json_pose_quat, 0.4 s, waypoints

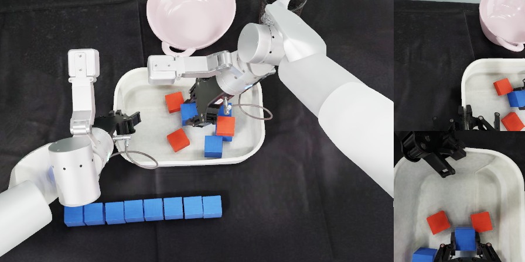R 531 4 34, -2 47 -88, 100 4 0, 30. L 515 139 67, 64 -14 -76, -4 -99 15, 4. Camera 91 22 1110, 35 -2 -94, -6 -100 0
{"right": {"position": [0.531, 0.004, 0.034], "rotation": [0.174, -0.673, -0.700, -0.167], "gripper": 0.030}, "left": {"position": [0.515, 0.139, 0.067], "rotation": [0.076, 0.938, 0.008, 0.339], "gripper": 0.004}}

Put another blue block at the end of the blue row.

{"right": {"position": [0.530, 0.004, 0.084], "gripper": 0.000}, "left": {"rotation": [0.077, 0.937, 0.008, 0.340], "gripper": 0.000}}
